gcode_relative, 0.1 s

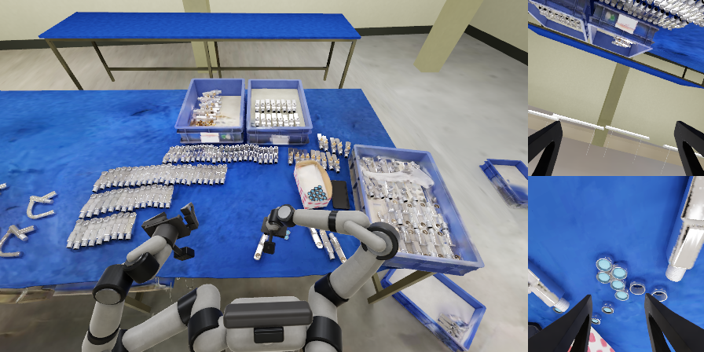R 352 -73 105, 11 -24 -97, 31 93 -19, 42. L 281 254 428, 93 1 -38, -14 94 -32, 89. Camera -69 18 1013, 63 -3 -77, -4 -100 2

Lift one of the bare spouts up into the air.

T1 G91 G1 X-6.9 Y14.3 Z-4.1 A1.7 B-0.8 C0.0 S43.9
